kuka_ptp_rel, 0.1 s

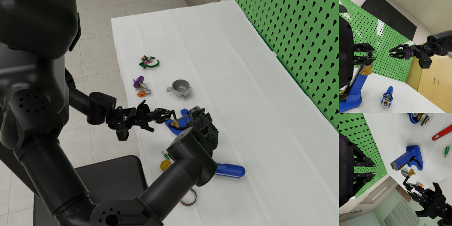R joints -57 -61 67 -100 76 -33 -13, 500 -116 282, 37 84 -41, -58 55 60, 16. L joints 17 13 -44 -105 -72 16 29, 382 -36 214, 90 -34 28, 13 -41 -90, 14. Camera 242 -662 1050, 14 60 -79, 97 -23 0

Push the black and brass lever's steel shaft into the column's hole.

R: GRIP(16.4)
L: PTP_REL {A1 -0.49, A2 -0.10, A3 -0.43, A4 0.68, A5 0.27, A6 0.26, A7 0.42}
L: GRIP(0.0)
